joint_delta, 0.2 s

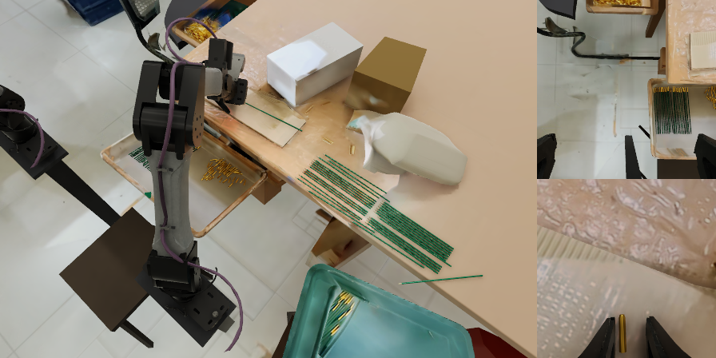R joints 33 130 84 -9 3 4, 464 -13 20, 52 27 -81, 46 -89 0, 19. L joints 13 75 91 -78 7 10, 282 343 317, 48 -1 -88, 1 -100 2, 90. Camera 12 -519 785, 35 29 -89, 64 -77 0

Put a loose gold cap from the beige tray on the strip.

R504489504479499500501 L500500500500500500501
